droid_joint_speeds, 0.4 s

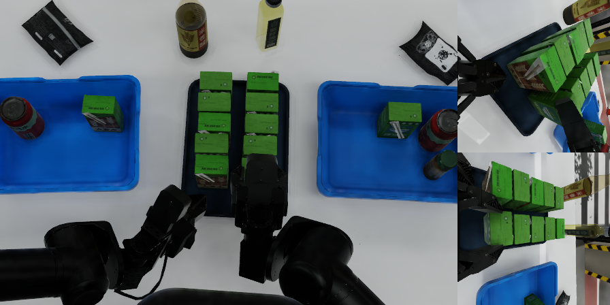R joints -5 -22 42 -112 -59 35 -65, 419 -58 100, 70 -1 -71, -2 -100 0, 56. L joints -48 45 -111 -98 67 -3 33, 374 51 20, 58 -43 -69, -59 -81 1, 0. Camera 134 -10 1176, 28 1 -96, 3 -100 0

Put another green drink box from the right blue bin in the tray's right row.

[0.00, 0.01, 0.02, 0.07, 0.04, -0.05, 0.05, 0.54, 0.00, 0.00, 0.00, 0.00, 0.00, 0.00, 0.00, 1.00]
